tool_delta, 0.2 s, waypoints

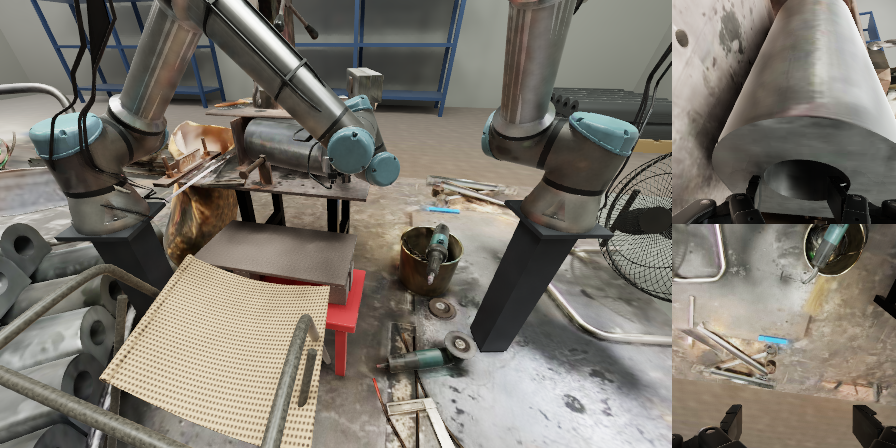R 600 -67 934, 0 87 50, -100 0 1, 88. L -2 299 829, -34 22 91, -2 -97 23, 56. Camera 368, 0 56 83, 100 0 0

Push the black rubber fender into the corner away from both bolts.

L506503508500501500501
